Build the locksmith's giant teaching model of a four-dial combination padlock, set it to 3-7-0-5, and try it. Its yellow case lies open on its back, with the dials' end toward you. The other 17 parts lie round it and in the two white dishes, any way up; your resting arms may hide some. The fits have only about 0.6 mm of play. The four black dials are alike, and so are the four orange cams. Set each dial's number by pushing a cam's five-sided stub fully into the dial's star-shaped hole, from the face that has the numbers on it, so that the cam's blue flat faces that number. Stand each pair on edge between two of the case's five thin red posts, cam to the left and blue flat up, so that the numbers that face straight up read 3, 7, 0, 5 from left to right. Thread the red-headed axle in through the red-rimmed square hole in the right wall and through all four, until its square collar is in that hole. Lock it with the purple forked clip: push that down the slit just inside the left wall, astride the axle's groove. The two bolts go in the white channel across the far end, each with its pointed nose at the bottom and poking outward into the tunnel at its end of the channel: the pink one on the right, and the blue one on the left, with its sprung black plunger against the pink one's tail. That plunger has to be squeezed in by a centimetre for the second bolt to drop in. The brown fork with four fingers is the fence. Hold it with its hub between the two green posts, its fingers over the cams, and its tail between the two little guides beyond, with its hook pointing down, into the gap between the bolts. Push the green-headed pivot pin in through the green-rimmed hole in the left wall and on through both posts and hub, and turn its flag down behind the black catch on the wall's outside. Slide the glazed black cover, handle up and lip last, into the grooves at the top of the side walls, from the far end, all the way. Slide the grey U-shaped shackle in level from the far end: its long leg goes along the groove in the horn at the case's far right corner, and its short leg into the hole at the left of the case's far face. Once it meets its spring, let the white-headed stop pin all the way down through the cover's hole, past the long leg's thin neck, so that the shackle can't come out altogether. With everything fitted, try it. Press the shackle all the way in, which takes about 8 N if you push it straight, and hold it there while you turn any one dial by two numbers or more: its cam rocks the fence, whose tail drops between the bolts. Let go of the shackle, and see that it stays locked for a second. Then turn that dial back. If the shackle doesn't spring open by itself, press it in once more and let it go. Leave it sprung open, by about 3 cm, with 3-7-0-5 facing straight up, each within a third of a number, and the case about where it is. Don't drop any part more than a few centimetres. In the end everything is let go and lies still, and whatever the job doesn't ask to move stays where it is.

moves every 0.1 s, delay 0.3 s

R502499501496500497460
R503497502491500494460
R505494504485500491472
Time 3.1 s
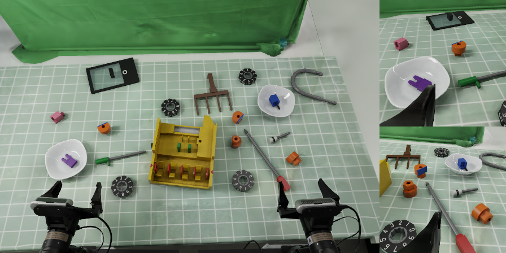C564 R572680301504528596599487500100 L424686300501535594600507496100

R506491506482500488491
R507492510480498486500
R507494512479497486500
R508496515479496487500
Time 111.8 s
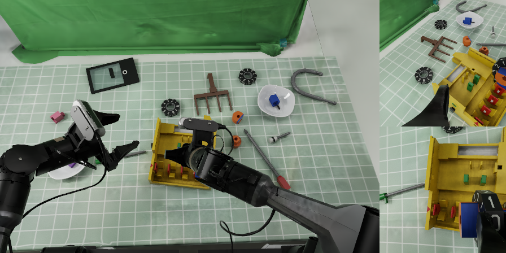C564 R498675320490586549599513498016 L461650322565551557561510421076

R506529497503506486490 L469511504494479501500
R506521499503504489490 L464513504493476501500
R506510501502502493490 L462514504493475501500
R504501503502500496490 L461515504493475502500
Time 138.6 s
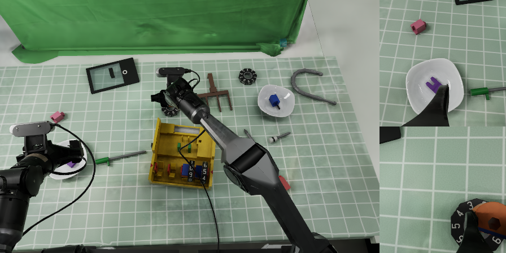C564 R484705380495587550600500510039 L416670319492577563599503510076

R500512499502500497490
R501512499
R501512499
R501512500
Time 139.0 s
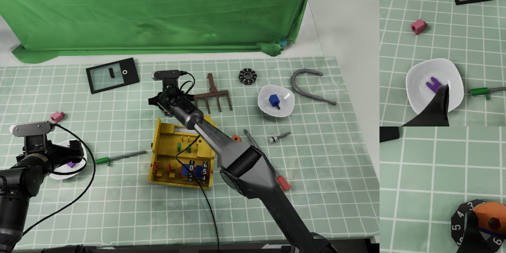C564 R483705380500584555599494510039 L416670319492577563599503510076

R500512499
R501512499
R501512499
R501506500
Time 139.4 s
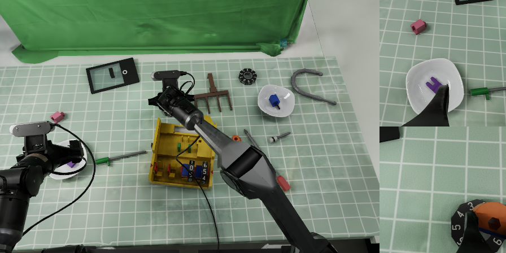C564 R483705380500583555599494510039 L416670319492577563599503510076

R501500500
R501494501500500500490
R502489502500501501490
R502489501496500506490
R501489501492500510490
R500488501489500514490
R500487500487500515490
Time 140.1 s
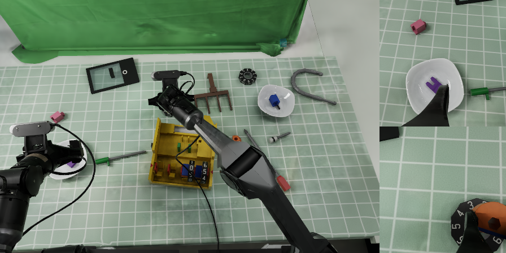C564 R484705380499585553599495509040 L416670319492577563599503510076

R499488500487500515490
R499488499488500514490
R499489500493500510490
R499490501497499506490
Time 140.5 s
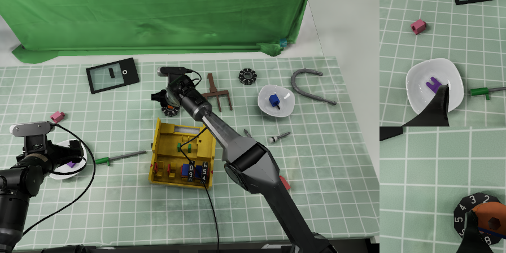C564 R484705379488590541599509508039 L416670319492577563599503510076

R498490503
R498490504
R499489504
R500489505503500501490
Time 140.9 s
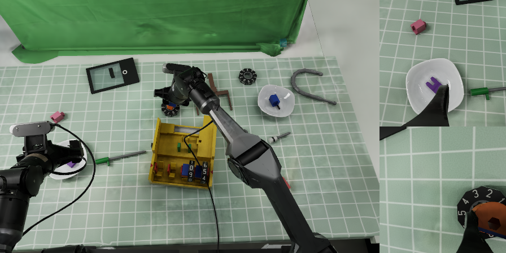C564 R483705378479593531598520506039 L416670319492577563599503510076

R501491504
R501493503
R500494502
R500495502
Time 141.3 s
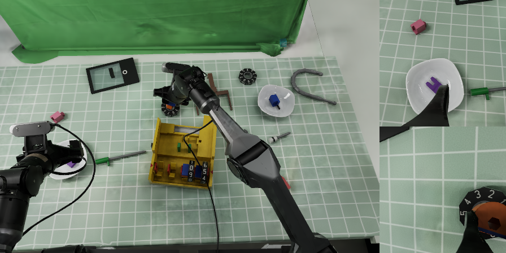C564 R483704378479592532598520507040 L416670319492577563599503510076

R499496501
R500496501
R500497501
hold
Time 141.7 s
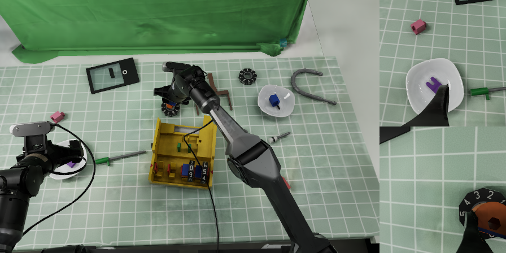C564 R483703378478592532598520507040 L416670319492577563599503510076

R500503500
R500503500
R500503500
R500503500
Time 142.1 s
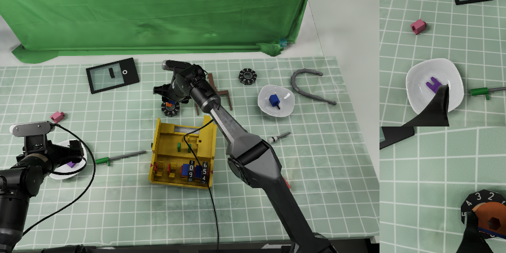C564 R483701379478592533597521507040 L416670319492577563599503510076

R501504499
R501504499
R501503499
R501502499
hold
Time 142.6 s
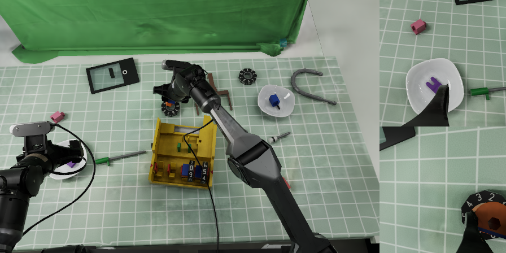C564 R483701379478592533597521507040 L416670319492577563599503510076

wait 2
R499503499
R498506499
R497506499
R496502500
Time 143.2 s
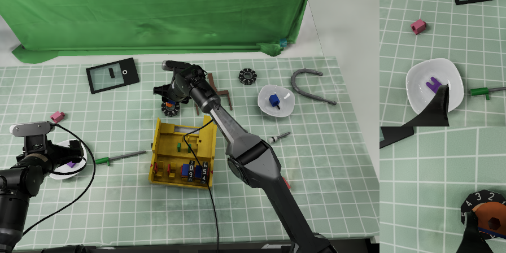C564 R483702379478592533598521507040 L416670319492577563599503510076

R496499500
R496499501
R496501501
R496500500
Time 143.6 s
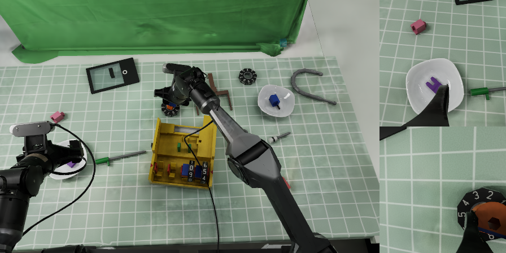C564 R483705378479593531598520507040 L416670319492577563599503510076

R496498500
R496497500
R497497500
R498497501
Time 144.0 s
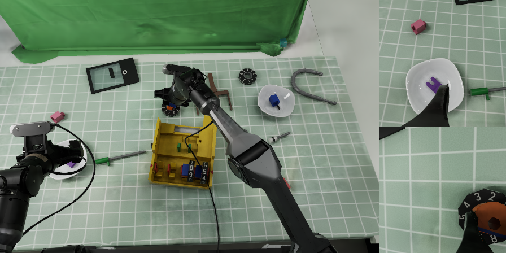C564 R483706378479592532598520507040 L416670319492577563599503510076

R500498502
R503499503500499500490
R504499505
R506499506
R505500504
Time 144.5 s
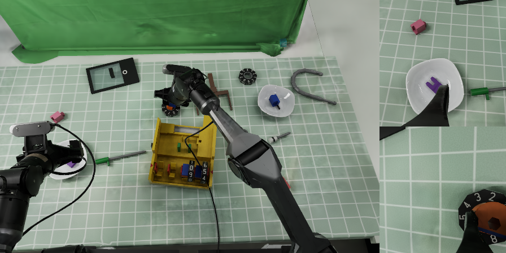C564 R483706379479592532598520507040 L416670319492577563599503510076

R503500502
hold
hold
hold
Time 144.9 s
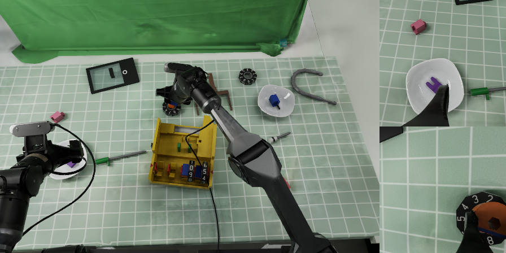C564 R485706380479592533598520507040 L416670319492577563599503510076

R500501502501500500490
R500501503502500500490
R499502502504500498490
R498502501505500497490
R497499500506500496490
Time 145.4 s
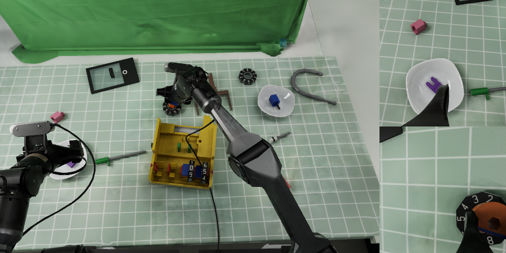C564 R485706380479592533598519508040 L416670319492577563599503510076

R497500500506500495490
R497501499506501495490
R497501499506501495490
R497502499506501495490
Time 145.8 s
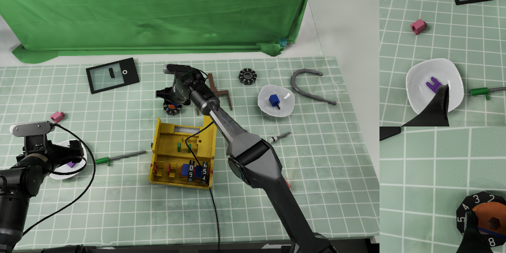C564 R485707380483591537598515509040 L416670319492577563599503510076

R497502499505500495490
R497503499505500495490
R497503498505500495490
R497503498505501495490
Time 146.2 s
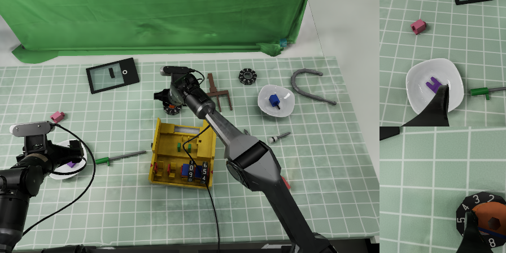C564 R484707380488590542599509510040 L416670319492577563599503510076

R497504498505501495490
R497504498504500495490
R497504498504500496490
R497504497504500496490
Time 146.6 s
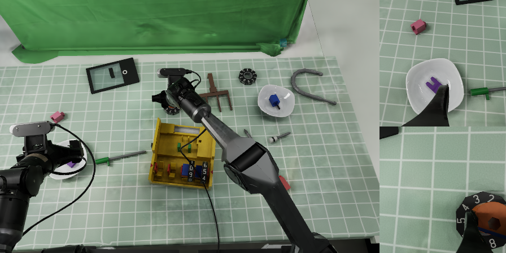C564 R484707380492588546599504510040 L416670319492577563599503510076

R497505497505500495490
R497504497505500495490
R497503497505500495490
R497501498503500497490
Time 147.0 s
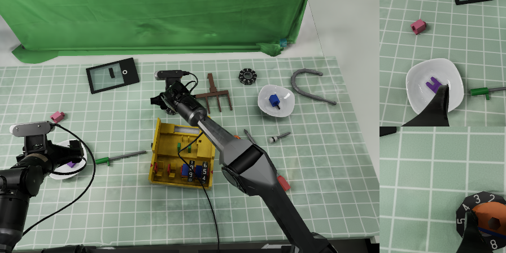C564 R484708380497586550599497510040 L416670319492577563599503510076

R497500499
R498500499
R498500499
R498500499
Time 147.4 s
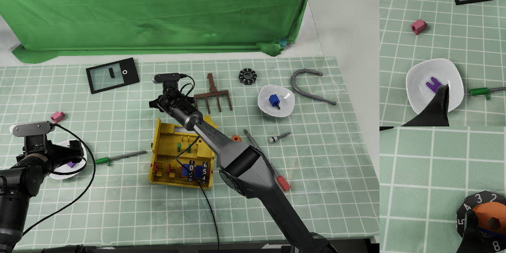C564 R484709380501585553599493510040 L416670319492577563599503510076

R498500499
hold
hold
hold
R501502501
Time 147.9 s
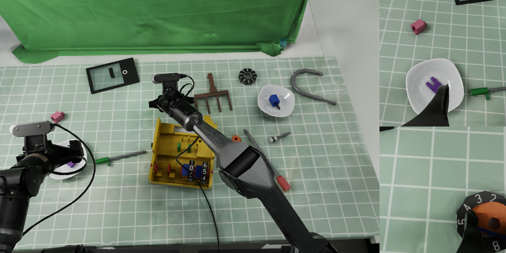C564 R484709380501585553599493510040 L416670319492577563599503510076

R503503501
R502503501
R501502501
R501502500
R501501500
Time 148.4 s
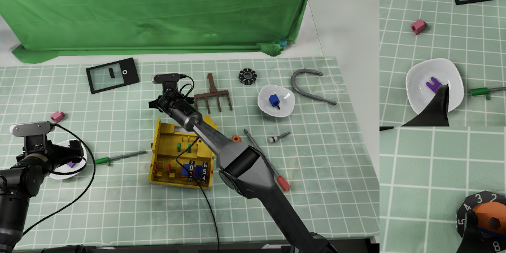C564 R484709380501584554599493510040 L416670319492577563599503510076

R502502500
R502502500
R502502500
R502502500
R501502500
hold
